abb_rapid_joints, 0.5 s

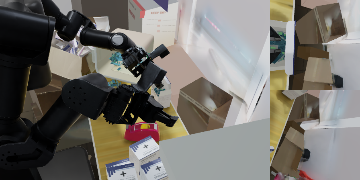R joints 22 -9 -24 -153 15 72 51, 356 -332 296, 78 20 -59, 26 -97 1, 107. L joints -30 9 -51 -81 74 38 63, 494 -14 115, 58 -1 -82, -3 -100 -1, 15. Camera 55 -836 877, 27 71 -65, 93 -36 0
T_ROB_R: MoveAbsJ [22.0,-9.0,-23.5,-152.7,14.8,72.3,50.8], vmax, fine, tool0;
T_ROB_R: g_MoveTo 106.6;
T_ROB_L: MoveAbsJ [-29.8,8.9,-50.8,-80.8,74.3,38.1,63.3], vmax, fine, tool0;
T_ROB_L: g_MoveTo 14.8;

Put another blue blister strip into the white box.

T_ROB_L: MoveAbsJ [-20.6,13.2,-50.0,-94.2,78.2,26.8,78.9], vmax, fine, tool0;
T_ROB_L: g_MoveTo 21.5;
